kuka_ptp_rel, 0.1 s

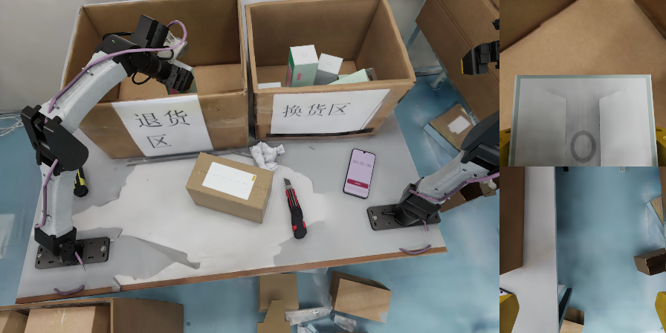R joints -41 91 110 -87 -17 -37, 276 -653 299, 47 -1 -88, -1 -100 1, 94. L joints -37 132 134 -59 -2 0, 454 141 178, 45 -30 -84, -59 -81 -2, 69. Camera -205 -24 865, 44 -3 -90, -11 -99 -2

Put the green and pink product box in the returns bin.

L: PTP_REL {A1 -0.02, A2 0.04, A3 0.06, A4 -0.05, A5 -0.02, A6 -0.01}
L: GRIP(49.6)
